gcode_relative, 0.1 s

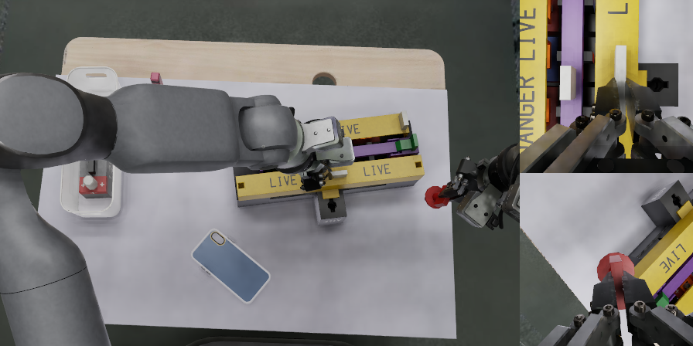R 365 -253 180, 0 31 -95, 43 86 28, 9. L 412 -69 114, 6 -41 -91, -99 -16 0, 8. Camera 108 43 1230, 26 1 -97, 4 -100 0

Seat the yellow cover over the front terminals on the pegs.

T1 G91 G1 X0.0 Y0.0 Z0.0 A0.0 B0.0 C0.0 S0.0
T2 G91 G1 X0.0 Y0.3 Z-1.1 A-0.4 B-0.1 C0.0 S25.9
